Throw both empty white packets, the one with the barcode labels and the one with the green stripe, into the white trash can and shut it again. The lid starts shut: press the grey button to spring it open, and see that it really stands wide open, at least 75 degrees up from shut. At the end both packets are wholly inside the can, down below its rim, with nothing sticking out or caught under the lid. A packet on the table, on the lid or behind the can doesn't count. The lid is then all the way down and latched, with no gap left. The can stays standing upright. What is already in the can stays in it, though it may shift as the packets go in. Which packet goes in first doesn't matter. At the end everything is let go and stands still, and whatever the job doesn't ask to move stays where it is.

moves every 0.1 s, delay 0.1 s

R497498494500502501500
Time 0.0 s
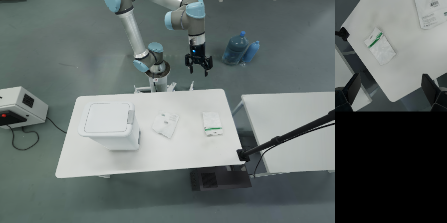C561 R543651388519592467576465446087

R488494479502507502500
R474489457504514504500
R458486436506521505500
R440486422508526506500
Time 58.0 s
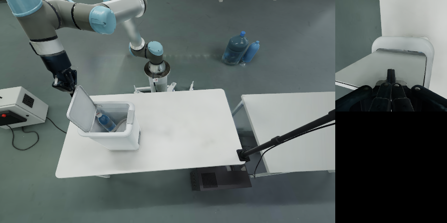C561 R406622333501593463503463407000

R516501499502500500500
R516503498502500500500
R517503498
R516504499503500500500
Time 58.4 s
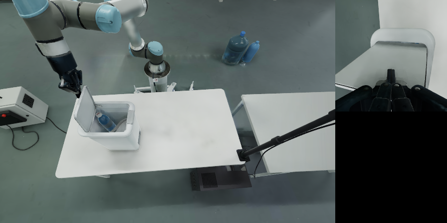C561 R411622332501594466503465406000

R517504498
R516504498503500500500
R514503498
R513505499502500500500
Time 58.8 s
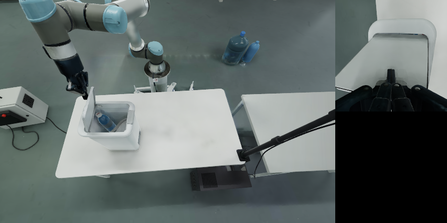C561 R417624331501595468503468405000

R513507498502500500500
R515509498
R514509499503500500500
R514510499
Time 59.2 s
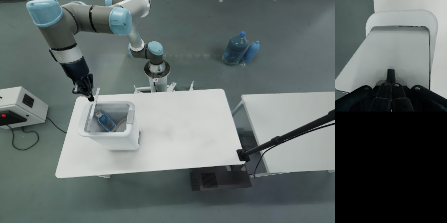C561 R422626331501596471503471404000

R514509498503500500500
R514509498
R512510498502500500500
R511511498502500500500
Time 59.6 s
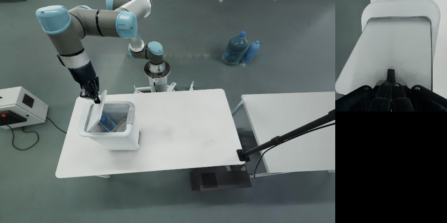C561 R427629330501596474503474404000

R511512497503500500500
R511514497
R511514497503500500500
R511513497
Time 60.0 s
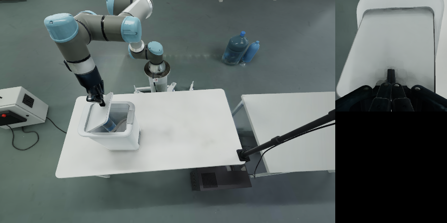C561 R431634329501597477503477403000

R508508498
R506510498502500500500
R506511498
R508514496503500501500
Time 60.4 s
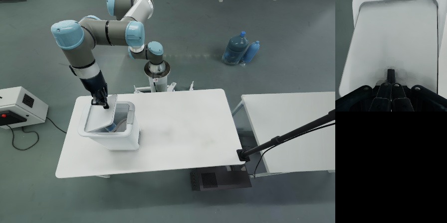C561 R433638328501598479503479402000

R508514496
R508514496503501500500
R508514497
R509513498
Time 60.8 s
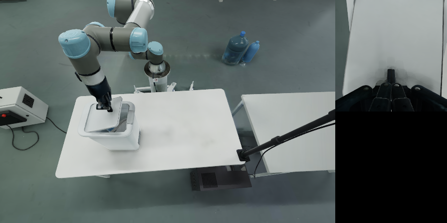C561 R436642327500598482503482402000

R510513499
R511512500
R511512500
R511512500
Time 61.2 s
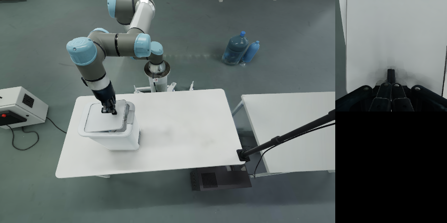C561 R439647326501598482502482402000

R511512500
R511513500
R510512500
R506510500
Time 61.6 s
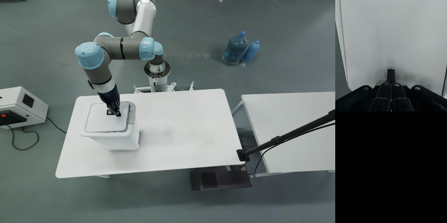C561 R443651326501598482502482402000

R503508501
R501507501
R501507501
R501506501
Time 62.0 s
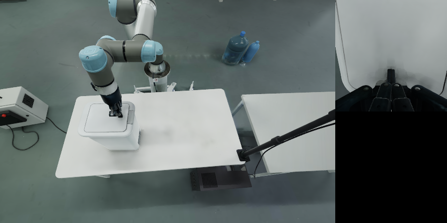C561 R444654326501598482502482402000

R501505501
R501504501
R501505501
R501505501
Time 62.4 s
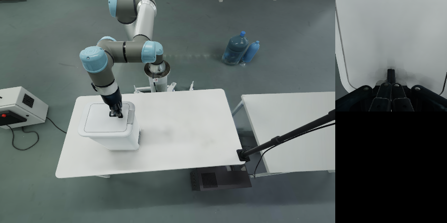C561 R444654326501598481502481402000

R501505501
R501495501
R501485501
R501465500501500500529
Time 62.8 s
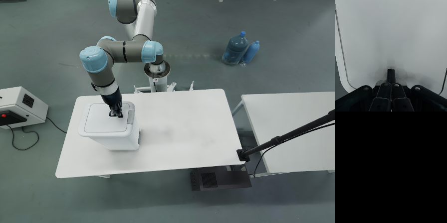C561 R444652326501598482502482402000

R501453500501500500529
R501446499500500500540
R501447499500500500540
R501457500500500500540
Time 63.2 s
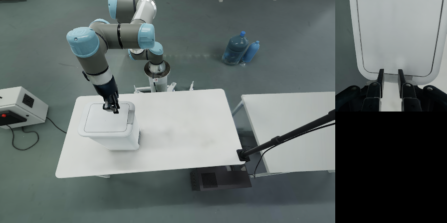C561 R444636326501598483502483402029

R501467500500500500540
R501484500500500500539
R500494499500500500527
R500501500500500500515
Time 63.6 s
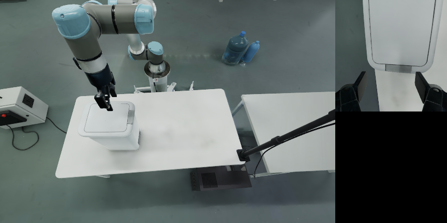C561 R444625326501598482502482402078

hold
hold
hold
hold
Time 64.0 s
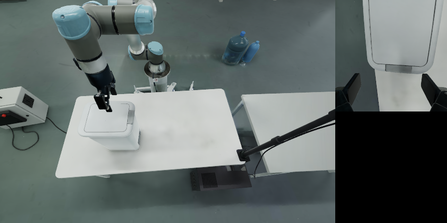C561 R444626326501598482502482402087

hold
hold
hold
hold
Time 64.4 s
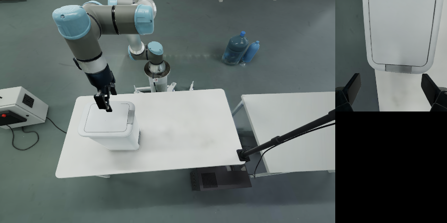C561 R444626326501598482502482402087

hold
hold
hold
hold
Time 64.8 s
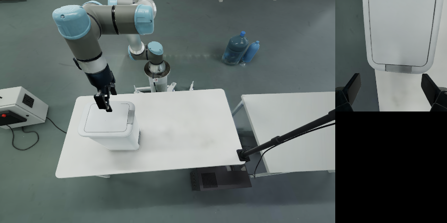C561 R444626326501598482502482402087

hold
hold
hold
hold
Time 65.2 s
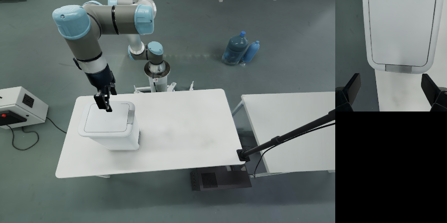C561 R444626326501598482502482402087

done
